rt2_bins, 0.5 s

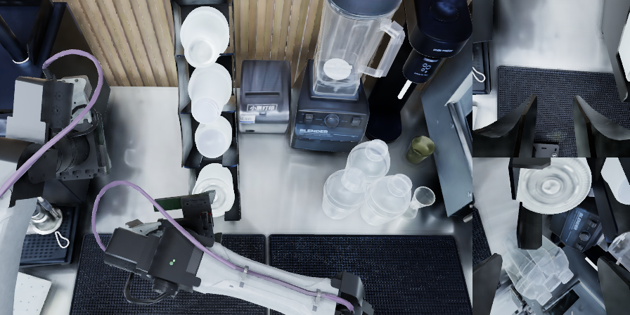R 235 70 222, 69 -4 -73, 72 13 68, 87. L 295 269 327, 57 0 -82, 9 -99 5, 32. Camera -3 4 948, 45 3 -89, 3 -100 -2

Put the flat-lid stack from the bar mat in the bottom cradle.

1 128 128 128 128 128 128 0 128 128 128 128 128 128 161
